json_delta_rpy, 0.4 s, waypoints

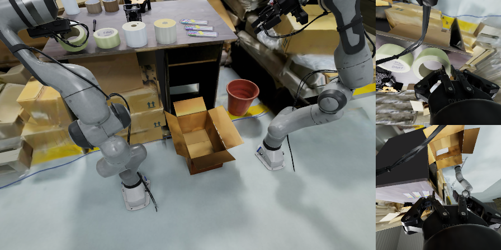R 175 -228 837, 22 67 -71, -95 31 0, 58. L 333 585 830, 52 9 -85, -18 98 0, 21. Camera -572 286 1195, 62 -18 -76, -27 -96 0

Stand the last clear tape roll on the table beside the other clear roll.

{"right": {"position": {"x": -0.1, "y": 0.0, "z": 0.1}, "rotation": {"roll": 0.1, "pitch": 0.0, "yaw": 0.0}}, "left": {"position": {"x": 26.8, "y": 4.9, "z": -17.9}, "rotation": {"roll": -0.5, "pitch": 2.3, "yaw": 0.5}, "grip": 0.00}}
